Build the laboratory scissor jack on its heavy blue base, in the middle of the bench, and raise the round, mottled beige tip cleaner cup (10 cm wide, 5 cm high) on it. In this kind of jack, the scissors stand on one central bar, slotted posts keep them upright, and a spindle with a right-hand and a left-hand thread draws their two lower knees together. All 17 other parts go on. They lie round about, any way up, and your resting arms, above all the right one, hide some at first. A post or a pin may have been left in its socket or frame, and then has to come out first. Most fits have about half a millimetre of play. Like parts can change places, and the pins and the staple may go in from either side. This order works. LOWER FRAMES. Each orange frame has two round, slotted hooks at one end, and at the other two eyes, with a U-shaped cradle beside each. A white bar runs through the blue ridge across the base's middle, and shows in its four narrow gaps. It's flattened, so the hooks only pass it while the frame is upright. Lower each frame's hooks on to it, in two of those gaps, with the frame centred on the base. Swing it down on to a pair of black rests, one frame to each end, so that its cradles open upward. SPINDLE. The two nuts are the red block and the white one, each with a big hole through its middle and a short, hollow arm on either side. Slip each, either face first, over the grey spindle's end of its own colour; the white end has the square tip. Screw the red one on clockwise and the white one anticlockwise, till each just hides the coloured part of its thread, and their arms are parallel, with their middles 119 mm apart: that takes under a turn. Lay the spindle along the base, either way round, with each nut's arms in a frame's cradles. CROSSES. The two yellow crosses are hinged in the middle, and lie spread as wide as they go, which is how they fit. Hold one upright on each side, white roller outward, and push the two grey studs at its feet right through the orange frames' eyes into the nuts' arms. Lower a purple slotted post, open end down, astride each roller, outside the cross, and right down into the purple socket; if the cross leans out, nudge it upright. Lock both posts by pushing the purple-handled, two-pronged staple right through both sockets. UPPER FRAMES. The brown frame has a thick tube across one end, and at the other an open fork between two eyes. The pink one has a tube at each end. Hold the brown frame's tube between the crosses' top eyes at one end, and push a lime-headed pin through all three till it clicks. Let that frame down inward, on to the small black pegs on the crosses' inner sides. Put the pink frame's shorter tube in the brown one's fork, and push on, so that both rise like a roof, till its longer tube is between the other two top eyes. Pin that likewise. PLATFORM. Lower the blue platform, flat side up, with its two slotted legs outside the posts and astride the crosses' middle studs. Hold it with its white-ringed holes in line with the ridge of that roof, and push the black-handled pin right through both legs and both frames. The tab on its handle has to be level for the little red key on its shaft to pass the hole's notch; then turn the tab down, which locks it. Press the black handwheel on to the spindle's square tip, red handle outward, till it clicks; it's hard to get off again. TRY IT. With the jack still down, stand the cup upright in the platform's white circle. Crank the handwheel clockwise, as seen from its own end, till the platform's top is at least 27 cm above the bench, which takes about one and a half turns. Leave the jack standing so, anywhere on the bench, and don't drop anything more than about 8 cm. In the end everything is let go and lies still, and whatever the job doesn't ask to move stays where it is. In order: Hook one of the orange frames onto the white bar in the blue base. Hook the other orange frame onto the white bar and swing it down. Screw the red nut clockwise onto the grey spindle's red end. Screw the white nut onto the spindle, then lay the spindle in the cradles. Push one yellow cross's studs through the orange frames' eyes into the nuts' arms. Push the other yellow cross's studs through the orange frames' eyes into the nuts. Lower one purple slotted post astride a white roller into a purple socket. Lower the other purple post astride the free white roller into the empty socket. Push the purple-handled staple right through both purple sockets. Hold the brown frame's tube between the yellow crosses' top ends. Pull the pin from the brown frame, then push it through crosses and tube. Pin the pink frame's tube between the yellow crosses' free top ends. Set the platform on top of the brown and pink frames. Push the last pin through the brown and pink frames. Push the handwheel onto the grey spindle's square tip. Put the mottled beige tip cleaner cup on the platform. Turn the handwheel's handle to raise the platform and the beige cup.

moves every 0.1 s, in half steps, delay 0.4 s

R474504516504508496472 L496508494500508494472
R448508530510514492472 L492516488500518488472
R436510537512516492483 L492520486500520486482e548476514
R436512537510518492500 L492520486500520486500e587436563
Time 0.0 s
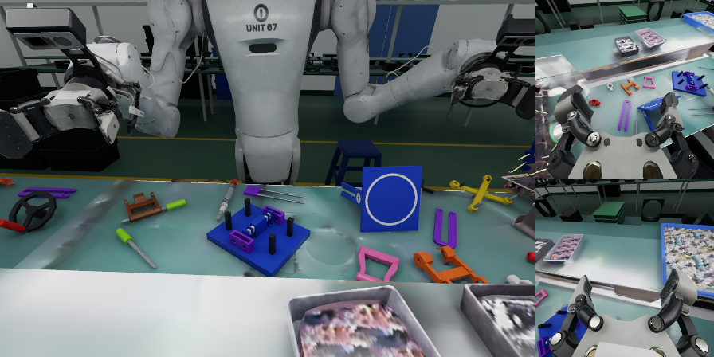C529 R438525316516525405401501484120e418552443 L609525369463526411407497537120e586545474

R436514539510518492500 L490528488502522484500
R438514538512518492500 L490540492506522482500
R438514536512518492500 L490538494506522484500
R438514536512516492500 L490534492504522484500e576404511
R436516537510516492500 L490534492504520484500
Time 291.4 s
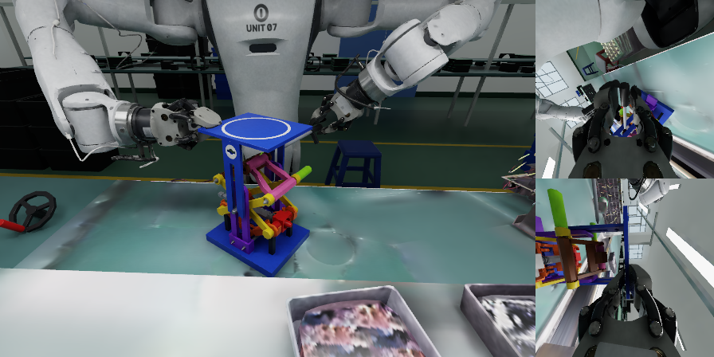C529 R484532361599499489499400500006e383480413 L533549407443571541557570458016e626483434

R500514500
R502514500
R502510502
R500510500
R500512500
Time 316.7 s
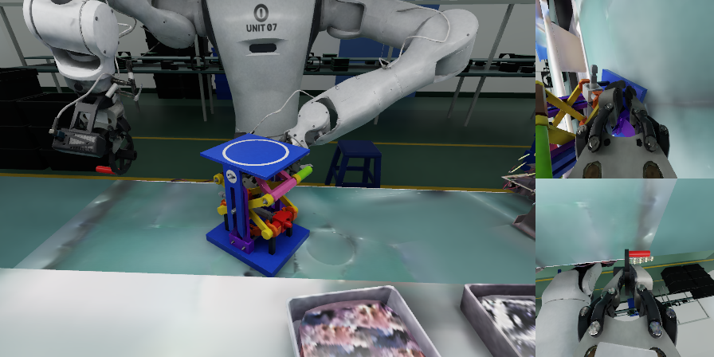C529 R420554379487595527401486502008e387458416 L488584379431561462522568570000e598501403

R566532489512532488493e530524464
R566534489512530486493e532522464
R536524494508516494493
R536526496510516492493
R556530494512522486493
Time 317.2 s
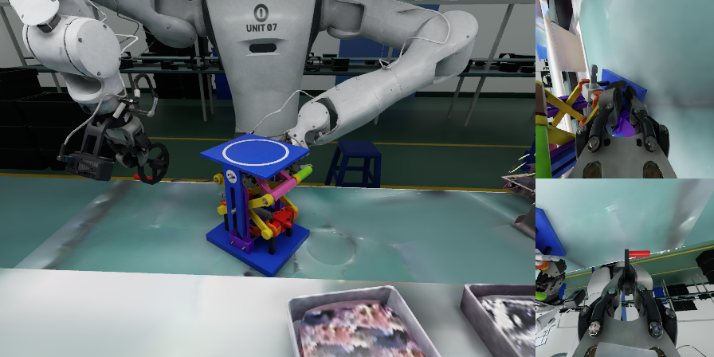C529 R437561376507592537405494532008e393463408 L488584379431561462522568570000e598502404

R542528496510516490493e526514478
R538528498510514492493e534508476
R534530494510514494493
R534532496510512492493
R532524498508510492493
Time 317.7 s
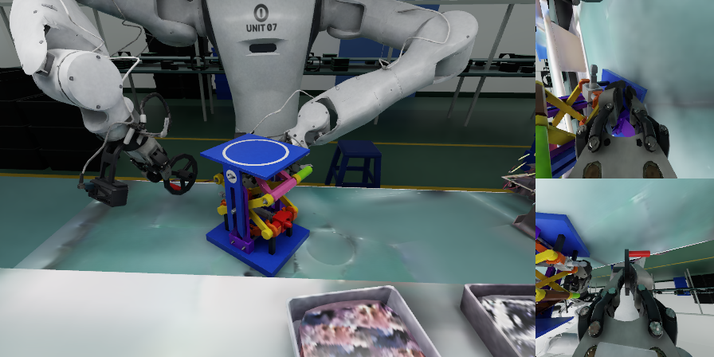C529 R449568375523587543412499548008e398470401 L488584379431561462522568569000e598502404

R528514494504506494493e534496484
R522506490e542484482
R510504488
R510504492
R512504496502502500493
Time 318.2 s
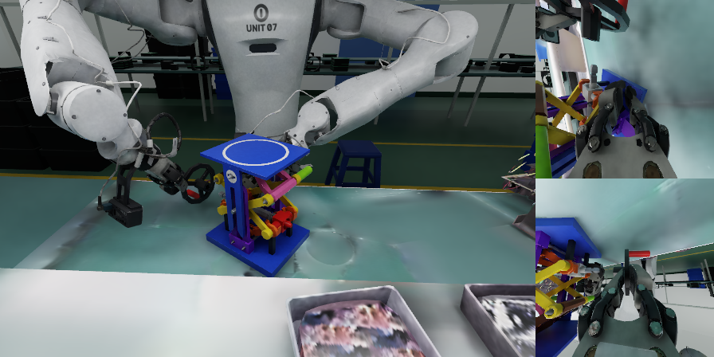C529 R458574374534582547418502557008e404474397 L488584379431561462522568569000e598502404

R514502494e530490490
R514500494e536486490
R506502494
R504500496
R504500500
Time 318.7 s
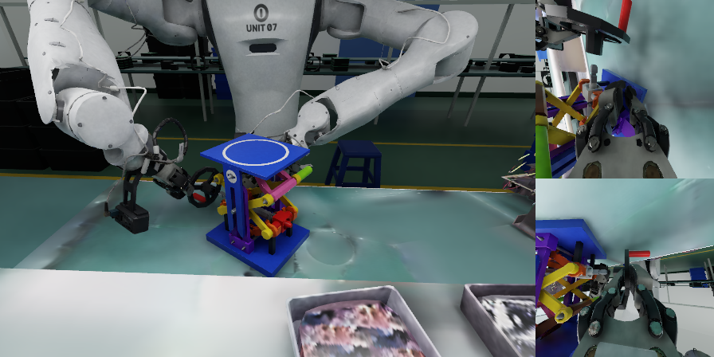C529 R461575371534582546418502558008e410472394 L488584379431561462522568569000e598502404

hold
hold
hold
R506498500
R508498496500500502493
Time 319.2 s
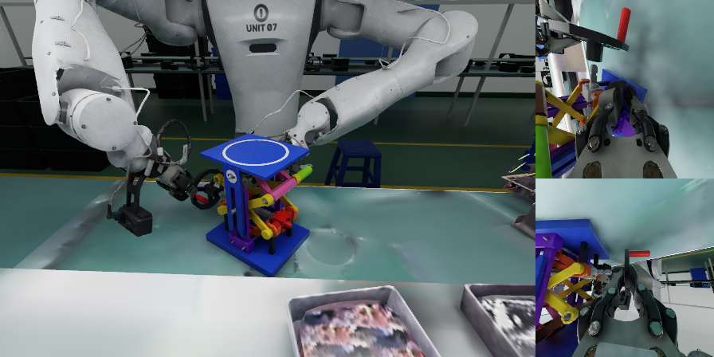C529 R462575370533582546418501557008e414471393 L488584379431561462522568569000e598502404

R510498494
R514498492e530492492
R514500490e534492492
R502500494
R504500494
R510500492
R512500492
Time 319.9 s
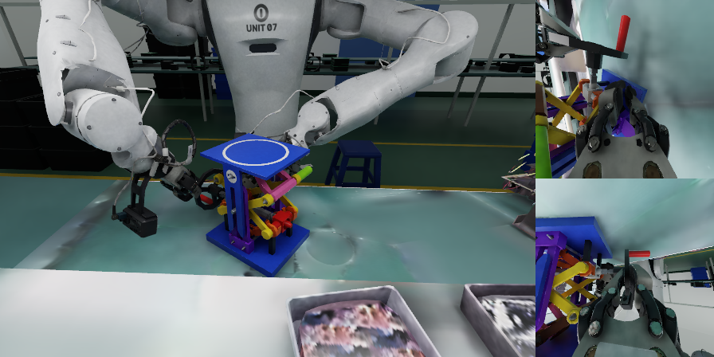C529 R465575369533582547418500557008e418470392 L488584379431561462522568569000e598502404

R508500494e526494496
R510500494e528494496
R506500492
R510498490
R508498492
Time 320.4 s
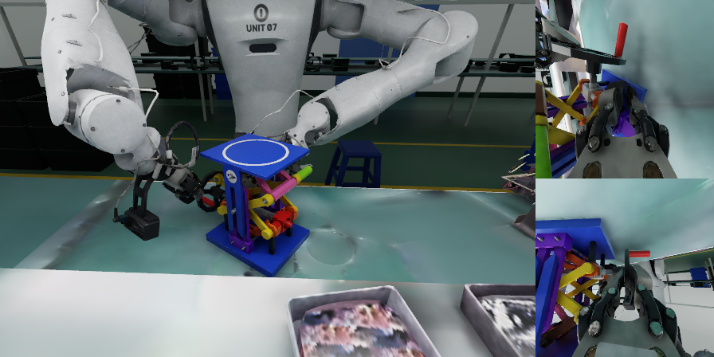C529 R467575367534582546418501558008e421470391 L488584379431561462522568569000e598502404

R506500494
R500500500
R500500500
hold
hold
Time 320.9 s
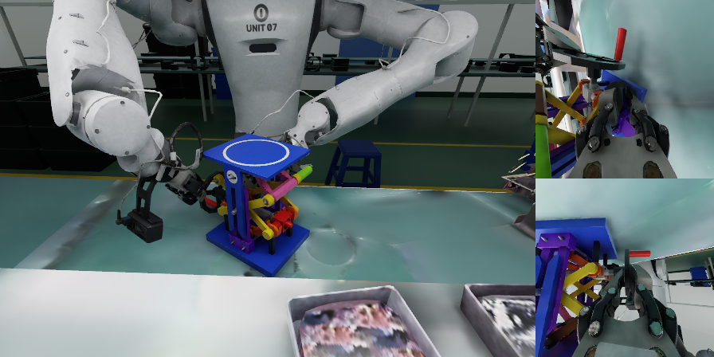C529 R468575366532582547418499557008e425470390 L488584379431561462522568569000e598502404

hold
R500500500500500500514 L500516500
R500500500500500500511 L500534500
R488500508500500500508 L500530504
R476500516 L500516504
R454492512496504498500e470472514 L498508502
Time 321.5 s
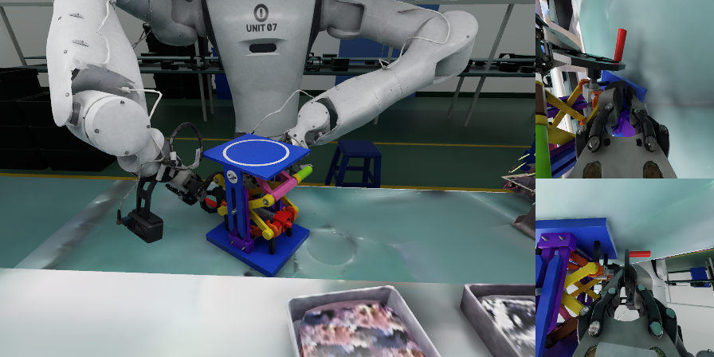C529 R468575366532582547418500557010e424470391 L488585379431561461522569569000e598502404

R438484504492510496500e452464522 L496508504
R416480499488516498500 L500508504
R414480497484518494500 L504510506
R438478496486516492500 L506512506502500498500
R442478506484516488481 L510514506
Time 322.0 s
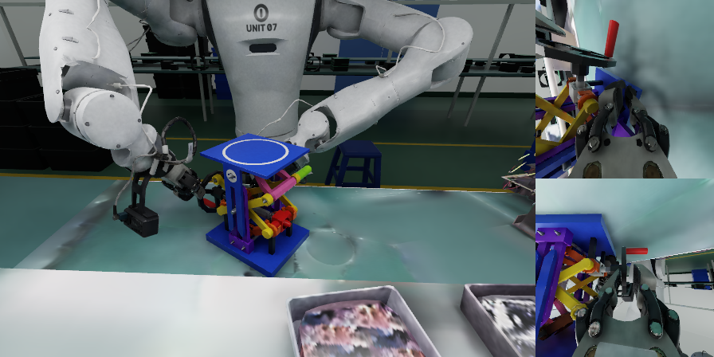C529 R463572368537582543420505559020e418466394 L488590379431561461522569569000e596504404

R434480513480518484481 L512520508504500494500
R452486514488514490493 L512520508504500494500
R462492520486514488500e428502563 L516524508504500492500
R458494526478514480500e411512585 L520528510506498492500
R460500536478518476500 L518528510506498492500
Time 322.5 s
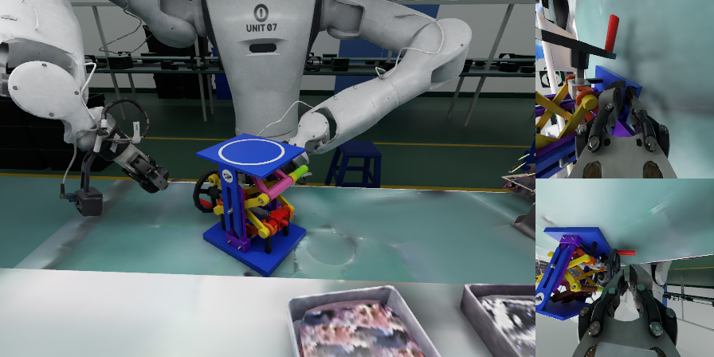C529 R444568368550584523431522568000e399459406 L488590379430560461522569569000e596505404

R472504536478518476500 L518528508506498492500
R486510538476514476500 L518526508506498492500
R496516536476514478500 L518526510506498492500
R510518534476512476500 L518528510504498492500
R518520530476510476500 L518528510504498492500
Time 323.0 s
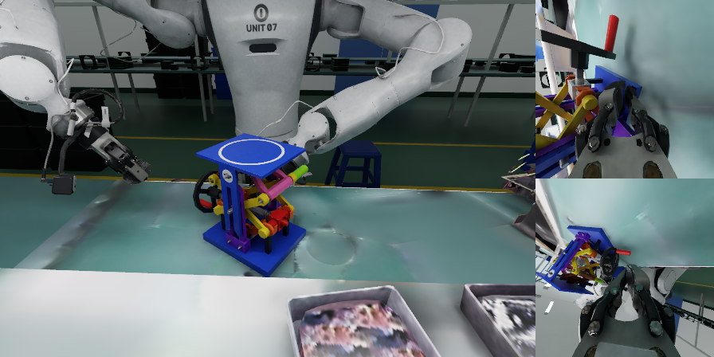C529 R435567374564577500445546570000e380462425 L488590379431561461522569569000e596505404

R528524526476510478500 L518526510506498492500
R534526522476510478500e476574556 L520526510506498492500
R542524520476510478500e481596566 L520528510506498492500
R548520512474510478500 L518528510504500492500
R554516504472510478500 L518526510504500492500
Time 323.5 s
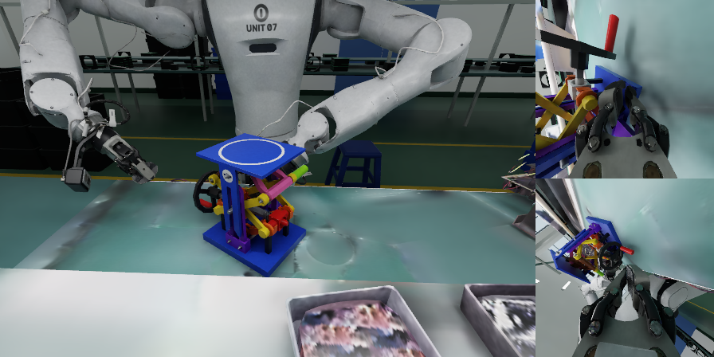C529 R438572380577559476463572559000e369474441 L488590379431561461522569569000e596505404

R558528512476506482500e523518408 L520526510506498492500
R562528512478504482500 L520526510506498494500
R564522505476504484500 L518528510506498494500
R562514502478504486500 L518528510504498492500
R554510500482504486500 L520526510504498492500
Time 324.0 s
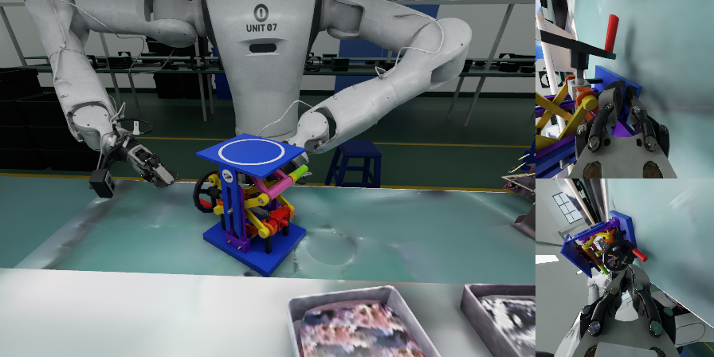C529 R450575380583533455484591538000e369487440 L488590379431561461522569569000e596505404

R544502498488502496500 L520526510506498494500
R526504504 L520528510506498494500
R508502506 L520528510506498492500
R500504504 L518526510506498492500
R500504504 L518526510506498492500
